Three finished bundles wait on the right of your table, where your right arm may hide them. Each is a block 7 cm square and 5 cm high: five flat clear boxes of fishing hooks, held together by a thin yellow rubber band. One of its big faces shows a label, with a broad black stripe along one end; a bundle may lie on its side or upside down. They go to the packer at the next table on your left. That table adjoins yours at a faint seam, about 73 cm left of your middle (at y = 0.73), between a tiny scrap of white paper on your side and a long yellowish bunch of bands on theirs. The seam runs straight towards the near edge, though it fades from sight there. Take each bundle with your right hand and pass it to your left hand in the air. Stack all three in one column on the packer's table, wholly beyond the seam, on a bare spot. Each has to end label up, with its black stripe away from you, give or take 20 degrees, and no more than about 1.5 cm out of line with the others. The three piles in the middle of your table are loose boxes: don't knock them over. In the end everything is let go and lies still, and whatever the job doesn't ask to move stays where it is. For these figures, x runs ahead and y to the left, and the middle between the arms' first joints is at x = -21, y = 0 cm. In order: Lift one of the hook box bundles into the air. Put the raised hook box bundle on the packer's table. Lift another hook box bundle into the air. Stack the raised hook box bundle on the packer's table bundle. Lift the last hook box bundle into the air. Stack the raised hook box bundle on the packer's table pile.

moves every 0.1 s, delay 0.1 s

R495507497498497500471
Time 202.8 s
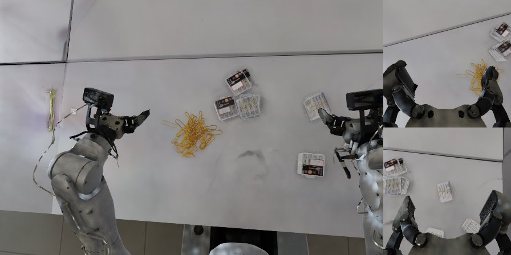C577 R567679290490558580599501512116e581673169 L422673295523557579596501471120e421667174

R489514495497494500471
R485530495488491499482
R483541496480489497500
R489537506475491494500
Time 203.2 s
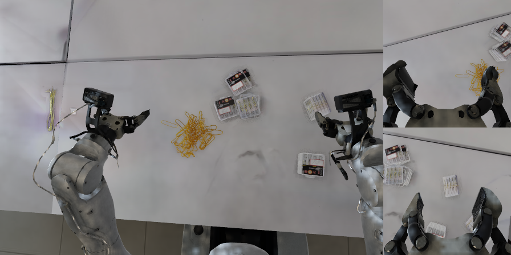C577 R561691288482575564597503524093e585671179 L422673295523557579596501471120e421667174

R494532513472493491500
R499524519472495490500e547463581
R501522519472495490500e571432589
R518521518472496484500
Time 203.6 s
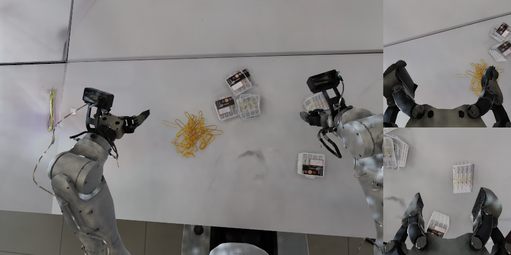C577 R557702292484594531595506531093e592661202 L422673295523557579596501471120e421667174

R518518519473497485500
R515509518482498489500
R511503514489499492500
R505502506494500496500
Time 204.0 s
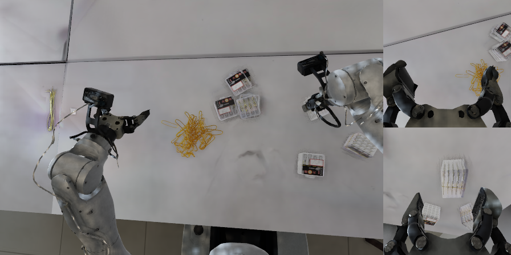C577 R561708297498600501594502534093e598640226 L422673295523557579596501471120e421667174

R504500503
hold
hold
hold
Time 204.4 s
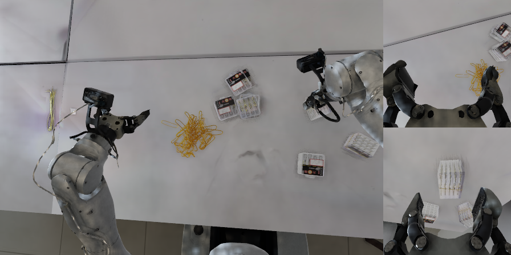C577 R562708298499600500594501533093e596638228 L422673295523557579596501471120e421667174

R501508499
R501515499
R501525498
R502531499e496501502
R502525498e498497503
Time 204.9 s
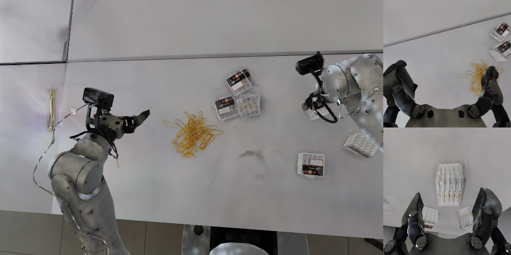C577 R561716297498600500594502533093e595639228 L422673295523557579596501471120e421667174

R504514499
R501505501
R500502500
hold
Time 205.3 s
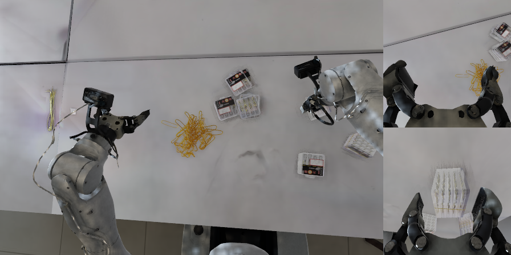C577 R562720297499600500594501533093e595638229 L422673295523557579596501471120e421667174

hold
R500501500500500500460 L500500500500500500487
R500501500500500500460 L500500500500500500487
R500501500500500500460 L500500500500500500492
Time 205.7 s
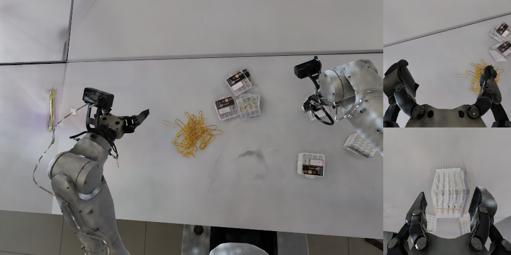C577 R562720297499600500594501533061e595639229 L422673295523557579596501471109e421667174

R499501500500500500460
R499500500500500500460
R500500500500500500460
R500500500500500500460
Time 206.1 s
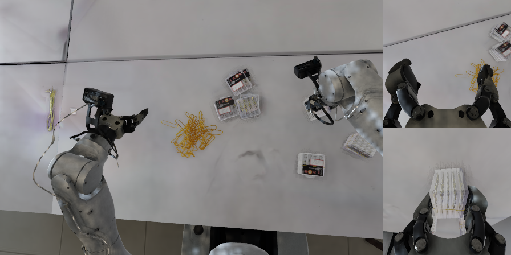C577 R562720297499600500594501533053e595639229 L422673295523557579596501471108e421667174

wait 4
R500498500 L505498499503501501500
R500496500 L509496499505502502500
R500483500 L518494496509505505500
R499471501 L524491494514507507500
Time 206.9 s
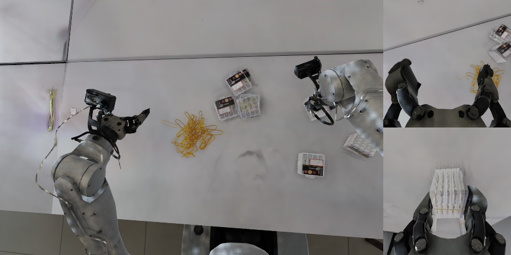C577 R563717297500600499595501533053e597636229 L427670295524548584594510468108e423667168

R495455503501500503490e517476504 L526494492516507507500
R492446502501501505490e519471504 L523496492517507507500
R484451503502505510490 L521498491516507507500
R470461500502509518490 L518499491516506507500
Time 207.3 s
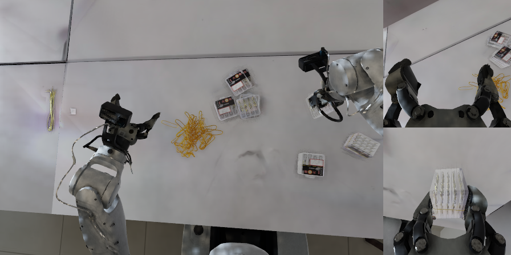C577 R559701297491600499595509529053e601631229 L434667293528530591589527464108e425666159

R458470498501512524490 L517500492517506507500
R453475497501514527490e513506488 L515502492517506507500
R448475495500515527490e510509487 L514503492516506507500
R447474494498515526490 L513503492516505507500
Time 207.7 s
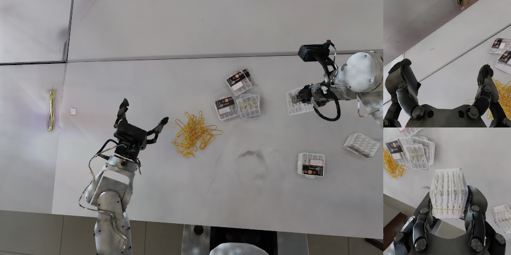C577 R537688296452587507588548506053e605635225 L441664290534504594581549468108e424663152

R442471494496515525490 L512503492517505508500
R440470493495516524490 L512503493517506508500
R437468493493516522490 L511503494517506507500
R438468492490516521490 L511503494517505507500
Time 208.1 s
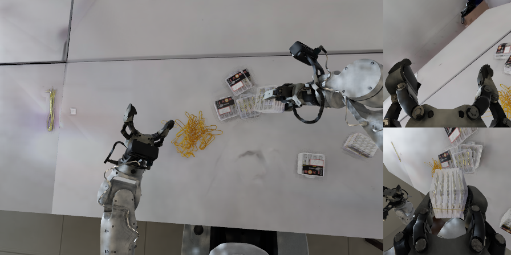C577 R516679295431571515569570483053e601643221 L445664287541485590574563476108e422662151

R439466494487517519490 L511503494517505507500
R441466494484518518490 L510502494517505507500
R446466494482517516490 L509501495518505508500
R452469494479516513490 L510501495518505508500
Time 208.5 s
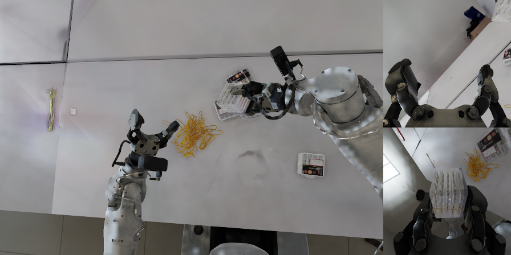C577 R493667294419555520541578452053e590651221 L449663284550467580565575490108e421664156

R460473497474518510490e496478522 L510501495518505507500
R459473496469519509490e482489518 L509502495518505507500
R460475495464519509490e471497515 L509501497517504507500
R463477494462519509490e468498513 L510500499515504506500
